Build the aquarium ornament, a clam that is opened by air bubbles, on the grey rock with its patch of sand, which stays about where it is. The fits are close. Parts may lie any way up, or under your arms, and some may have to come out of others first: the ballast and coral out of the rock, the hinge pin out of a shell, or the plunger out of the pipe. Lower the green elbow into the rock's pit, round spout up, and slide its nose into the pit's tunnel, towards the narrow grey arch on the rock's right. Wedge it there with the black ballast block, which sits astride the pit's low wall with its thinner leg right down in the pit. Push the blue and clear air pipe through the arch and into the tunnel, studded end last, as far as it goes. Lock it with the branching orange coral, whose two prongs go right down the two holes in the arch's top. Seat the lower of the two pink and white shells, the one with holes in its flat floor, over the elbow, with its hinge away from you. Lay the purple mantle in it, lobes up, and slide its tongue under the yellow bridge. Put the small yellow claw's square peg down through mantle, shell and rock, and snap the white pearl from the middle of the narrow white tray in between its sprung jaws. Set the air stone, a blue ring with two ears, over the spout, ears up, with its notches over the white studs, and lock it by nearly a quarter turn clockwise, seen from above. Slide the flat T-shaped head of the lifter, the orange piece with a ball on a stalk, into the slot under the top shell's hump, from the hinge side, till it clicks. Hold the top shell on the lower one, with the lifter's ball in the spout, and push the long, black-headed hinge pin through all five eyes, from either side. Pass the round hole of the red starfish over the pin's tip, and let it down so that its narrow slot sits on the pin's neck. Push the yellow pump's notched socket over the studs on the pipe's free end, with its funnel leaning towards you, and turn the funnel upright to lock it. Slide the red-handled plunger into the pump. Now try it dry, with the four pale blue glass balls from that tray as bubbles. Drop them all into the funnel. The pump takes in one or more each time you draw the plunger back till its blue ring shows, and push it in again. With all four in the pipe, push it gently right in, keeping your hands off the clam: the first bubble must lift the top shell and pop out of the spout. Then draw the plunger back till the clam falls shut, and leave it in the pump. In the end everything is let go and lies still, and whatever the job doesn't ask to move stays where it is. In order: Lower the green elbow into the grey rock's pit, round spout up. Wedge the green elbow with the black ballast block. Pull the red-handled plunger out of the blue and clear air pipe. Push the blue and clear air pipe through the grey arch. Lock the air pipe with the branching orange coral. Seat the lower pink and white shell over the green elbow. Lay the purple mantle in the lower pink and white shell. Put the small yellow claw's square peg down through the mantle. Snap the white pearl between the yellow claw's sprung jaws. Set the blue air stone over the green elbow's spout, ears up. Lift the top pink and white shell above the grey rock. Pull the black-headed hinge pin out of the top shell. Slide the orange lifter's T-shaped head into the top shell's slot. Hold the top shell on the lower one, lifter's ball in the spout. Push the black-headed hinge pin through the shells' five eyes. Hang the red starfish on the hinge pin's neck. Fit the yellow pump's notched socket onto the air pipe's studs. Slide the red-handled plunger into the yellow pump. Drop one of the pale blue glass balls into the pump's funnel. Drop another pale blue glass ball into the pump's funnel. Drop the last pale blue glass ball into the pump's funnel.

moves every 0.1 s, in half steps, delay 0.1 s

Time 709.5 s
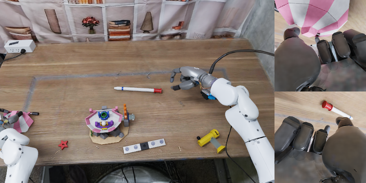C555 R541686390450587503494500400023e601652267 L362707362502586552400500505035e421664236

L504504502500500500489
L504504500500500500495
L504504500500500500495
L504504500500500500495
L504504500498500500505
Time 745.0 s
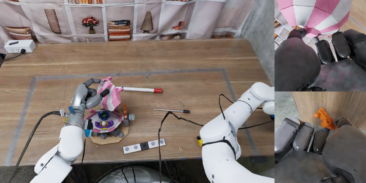C555 R669709350508599509420501559014e562642307 L474661368578535552438527574018e410659231

R475458508500494496490 L527486484499508486500
R469446505499490494490 L530488480498508482500
R465446513499490494490 L532492479496510482500
R467444513499486490490e469528465 L528492478498508480500
R460442517499480488490e470540451 L526492478498508478500
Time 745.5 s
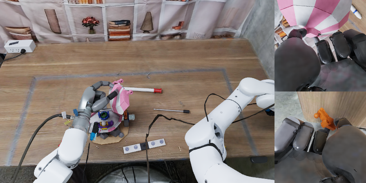C555 R661698352510599509416504554014e551645303 L482657363587522545450538578018e412659227

R463450513497480488490 L524498480496508482500
R456464516497476486490 L520504480494506477500
R447478514496470482490 L520502478494506471500
R439496511496464480490e487562393 L518514475493506469500
R441504509496462482490e510566380 L512522477493506469500
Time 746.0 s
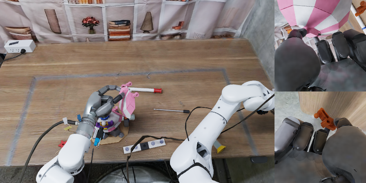C555 R649690357519598510407515534014e543653290 L489655357593503538466550580018e416660222

R443500505494462479490 L505520486496502482500
R439496511496460482490 L498514496
R441486509498462482490e525534394 L498504500
R443484507495462484490e547532394
R441482509495460484490
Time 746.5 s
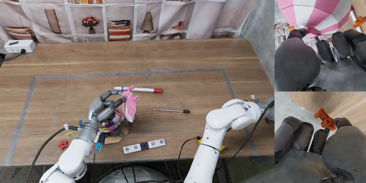C555 R636688359530594516405530503014e546665263 L490658355593494536473555579018e418660218

R437484511495458486490
R443480505495460486490e554508412
R447478506497460488490e563504417
R445482507497460490490
R445482505495460492490
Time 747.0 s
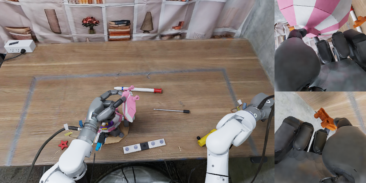C555 R622684362533591524413539469014e558667242 L490658355593494536473555579018e418660218

R447480506495460492490
R449478506497460494490
R451478504496460496490
R458476502496460498490
R457476504496462500490
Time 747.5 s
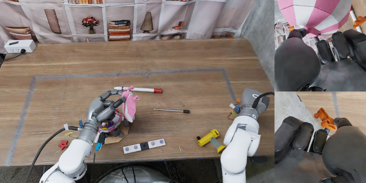C555 R607680365525591532432540439014e571665229 L490658355593494536473555579018e418660218

R459474505494462499490
R457476506494462503490
R461476507496464504490
R461476509493466507490
R459476509493466509490e562478521
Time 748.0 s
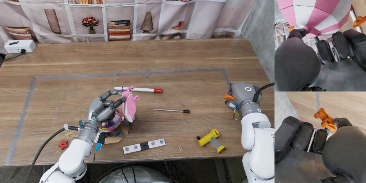C555 R593675366508594533456533417014e585660227 L490658355593494536473555579018e418660218

R461472513493466513490e560478531
R461478513491468515490
R467478515493474515490
R473480514493480515490
R477486510493484513490
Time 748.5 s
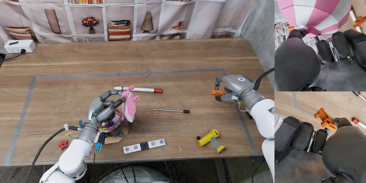C555 R580669368485596525478522405014e597656235 L490658355593494536473555579018e418660218

R491492509497492506490
R491494507497496506490
R486494505495494510490
R483492507497492508490
R487496507497494506490
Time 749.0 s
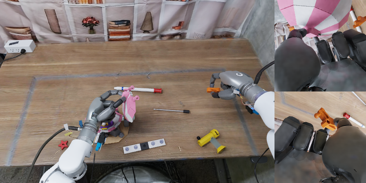C555 R575666370474595520485516402014e600655241 L490658355593494536473555579018e418660218

R488498505496494506490
R488496505496494506490
R488496505497494506490
R492498503497496506490
R498500502
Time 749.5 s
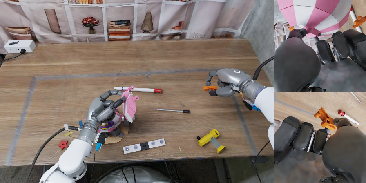C555 R572665371468593516489513401014e601655245 L490658355593494536473555579018e418660218

R500500502
hold
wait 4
Re523482492
Re546464484
R500506498e552454480
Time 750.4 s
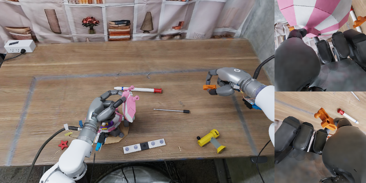C555 R572665371467593516489513401014e603653245 L490658355593494536473555579018e418660218

R498508496e552448482
Re558440483
Re559430487
Re559424489
Re557420493
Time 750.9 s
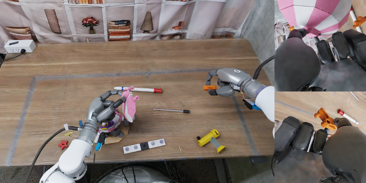C555 R572665371468593515490513401014e614642241 L490658355593494536473555579018e418660218

Re554414497
hold
hold
R496498504
R496496504
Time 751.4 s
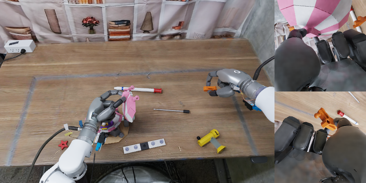C555 R572666370468594515489512401014e621633240 L490658355593494536473555579018e418660218

hold
hold
hold
hold
hold
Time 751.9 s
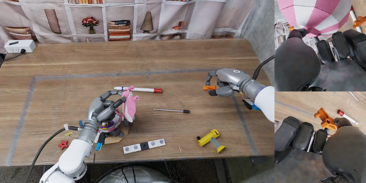C555 R572665371468593515489512401014e622630241 L490658355593494536473555579018e418660218

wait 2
R472492500493500515490
R442484497485500531490
R428480498485498535490
R426480498485498535490
R454488498490498521490
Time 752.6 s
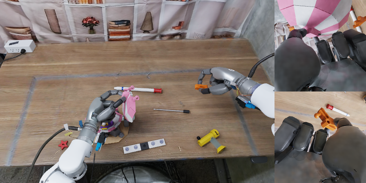C555 R561662370449586507488500401014e621632244 L490658355593494536473555579018e418660218

R454488498490498521490
R440482499485500531490
R456490498490500519490
R452488498490498519490
R436482497487498531490
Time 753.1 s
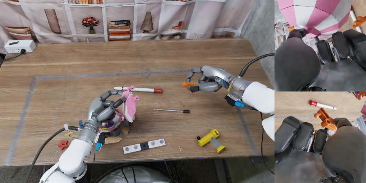C555 R550659370432574498489488401014e618637248 L490658355593494536473555579018e418660218

R454488498492498521490
R454490498490498521490
R440482499485500531490
R454490496490498521490
R452488496490498521490
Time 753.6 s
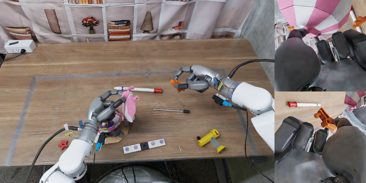C555 R536656369417554491494475403014e613643252 L490658355593494536473555579018e418660218

R438480497485500531490
R454488498490498521490
R452486496492498521490
R440480499487500531490
R422482493483498537490
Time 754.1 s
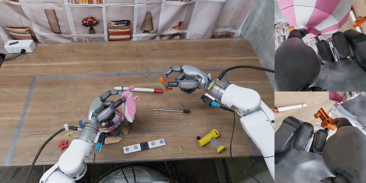C555 R525652369407535487500465406014e607649254 L490658355593494536473555579018e418660218

R422480495483498537490
R454488498490498521490
R460490497492498517490
R456486498490498521490
R450488494488498523490
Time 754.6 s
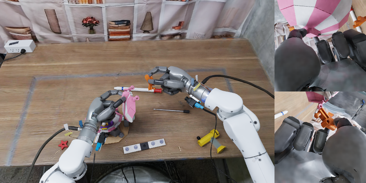C555 R512648368402510483511456411014e598656255 L490658355593494536473555579018e418660218

R472494500495500514490
R476494498495500510490
R476492500495500512490
R472490498495498512504
R478492498497498510500
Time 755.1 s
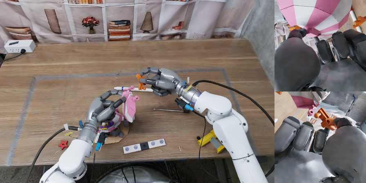C555 R504647367402495483517452414014e591660255 L490658355593494536473555579018e418660218

R482492498497498508500
R482494498497500508500
R482492498497500508500
R480494496497498510500
R486496499497500506500
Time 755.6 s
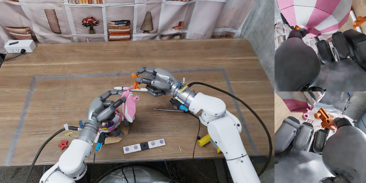C555 R501646367402489483520451415014e588661256 L490658355593494536473555579018e418660218

R494498499
R496496500
R496496498
R496496498
R496496498
hold
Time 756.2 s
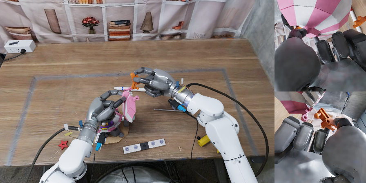C555 R500645367402487483521450416014e587662255 L490658355593494536473555579018e418660218

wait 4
R500502496
R501504492502498500500
R501508488
R501512488
R501510492
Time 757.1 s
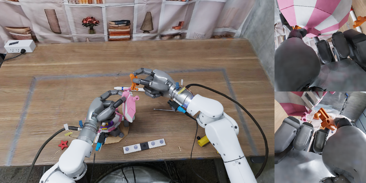C555 R499646366402487482522451415014e587662254 L490658355593494536473555579018e418660218

R500504496
hold
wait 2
R500506496
R499508494502498498500
R497510492
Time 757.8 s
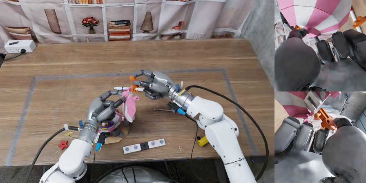C555 R499647364402487482522452415014e587662253 L490658355593494536473555579018e418660218

R499512494
R499514494
R497514494
R498508496
R498506498
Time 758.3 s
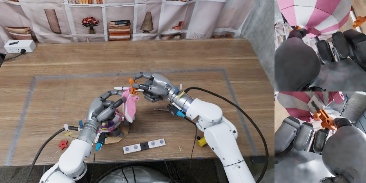C555 R499649363402488481522452415014e587662252 L490658355593494536473555579018e418660218

R500504500
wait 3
R498508498
R497512494
R497510494
R497510494
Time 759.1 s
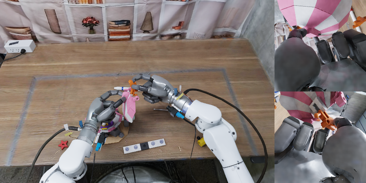C555 R498650362403488481522452415014e587662251 L490658355593494536473555579018e418660218

R497514492498500498500
R497514492
R495514490
R495516490
R495512492
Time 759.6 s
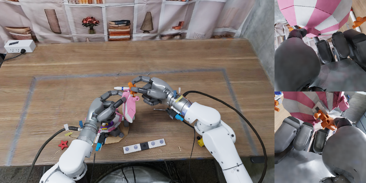C555 R498652361402488482522452415014e587662250 L490658355593494536473555579018e418660218

R496508496
R498504498
hold
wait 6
L500500500500500500523
L500500500500500500523
